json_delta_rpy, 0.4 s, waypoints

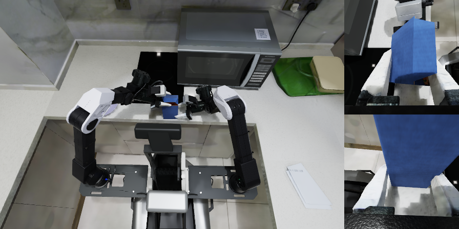R 357 -27 37, -3 94 -35, 100 4 1, 61. L 347 18 159, 19 -81 -56, -96 -4 -27, 49. Camera -147 -36 888, 49 3 -87, 4 -100 -2

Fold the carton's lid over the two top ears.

{"right": {"position": {"x": 0.1, "y": -0.1, "z": -0.2}, "rotation": {"roll": -0.1, "pitch": 0.0, "yaw": -0.1}, "grip": 0.49}, "left": {"position": {"x": -6.4, "y": 0.3, "z": 1.0}, "rotation": {"roll": -0.3, "pitch": 3.3, "yaw": 0.1}, "grip": 0.63}}
